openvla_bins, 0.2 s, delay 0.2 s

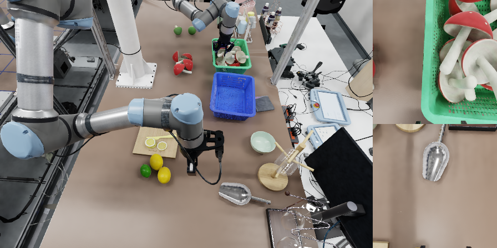R 27 151 725, 8 62 78, -7 78 -62, 52. L 227 -465 1336, -7 51 86, 100 4 6, 51. Camera 1011, 1 -58 -82

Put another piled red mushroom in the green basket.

128 128 128 128 128 128 150 80 135 140 130 137 154 150
